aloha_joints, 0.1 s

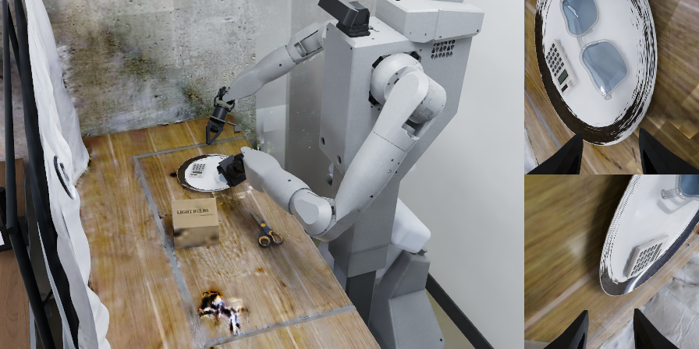R joints 43 -66 -14 78 94 35 -38, 365 -619 63, 55 52 -66, 11 73 67, 34. L joints 38 8 -83 -87 -45 10 42, 390 -332 74, 18 -66 -73, -34 65 -67, 43. Camera 899 1429 1337, -29 -77 -56, -94 35 0
[0.658, 0.138, -1.450, -1.514, -0.787, 0.175, 0.725, 0.48, 0.748, -1.145, -0.238, 1.366, 1.641, 0.612, -0.656, 0.38]

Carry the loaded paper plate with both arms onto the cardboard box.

[0.719, 0.186, -1.535, -1.568, -0.945, 0.174, 0.692, 0.41, 0.749, -1.139, -0.234, 1.364, 1.641, 0.608, -0.662, 0.38]
